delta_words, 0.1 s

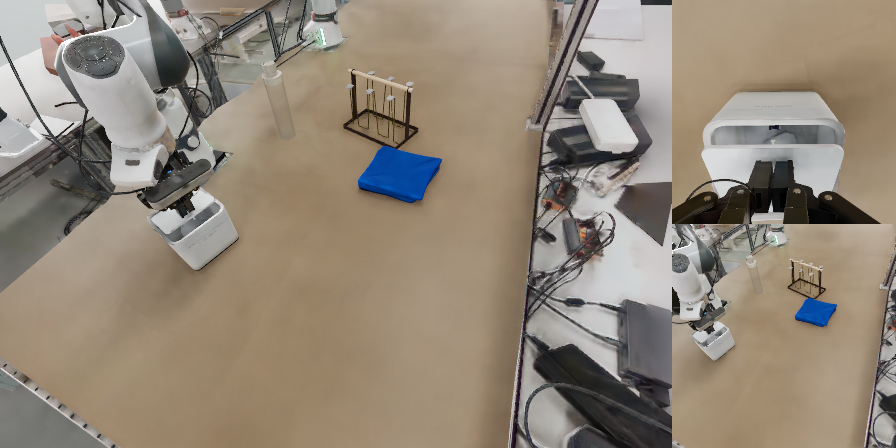R -400 486 496, -20 97 17, -67 -1 -74, 0. Camera 645, -9 76 65, 99 11 0

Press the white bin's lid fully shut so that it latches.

R right 3 down 7 near 2 tipaway 0 open 1
